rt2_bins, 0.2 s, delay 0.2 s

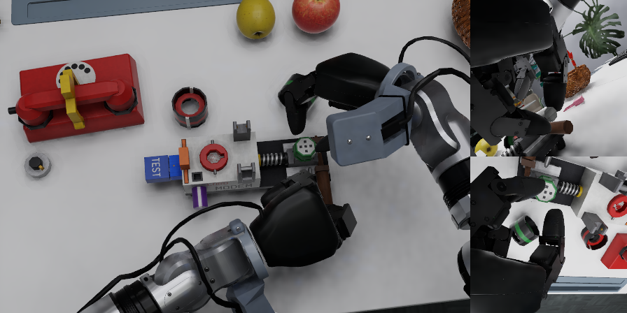R 316 -86 102, -34 36 -87, 71 71 2, 24, tips 5 67 127, 3 99 122, -41 42 60. L 225 -81 68, 55 -26 -79, 5 96 -28, 13, tips 7 -73 117, 3 -100 123, -40 -49 61. Camera 54 30 776, 34 -3 -94, -8 -100 0

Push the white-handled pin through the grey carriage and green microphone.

0 128 128 128 128 128 128 175 128 128 128 128 128 128 128 128 128 130 128 124 128 125 131 255 128 128 128 128 128 128 128 128 128
